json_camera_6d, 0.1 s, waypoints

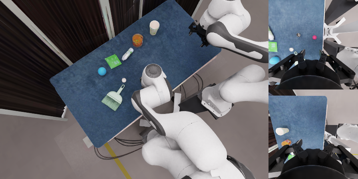R 356 -286 924, -1 22 97, 62 77 -17, 85. L 80 2 986, 0 24 97, 58 79 -20, 56. Camera 1144, 1 -24 -97
{"right": {"position": [0.356, -0.286, 0.924], "rotation": [0.785, -0.602, 0.147, 0.619, 0.767, -0.169], "gripper": 0.085}, "left": {"position": [0.080, 0.002, 0.986], "rotation": [0.813, -0.564, 0.140, 0.582, 0.789, -0.199], "gripper": 0.056}}

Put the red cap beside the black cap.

{"right": {"position": [0.356, -0.286, 0.924], "rotation": [0.785, -0.602, 0.147, 0.619, 0.767, -0.169], "gripper": 0.085}, "left": {"position": [0.106, 0.000, 1.016], "rotation": [0.811, -0.567, 0.144, 0.585, 0.784, -0.206], "gripper": 0.056}}
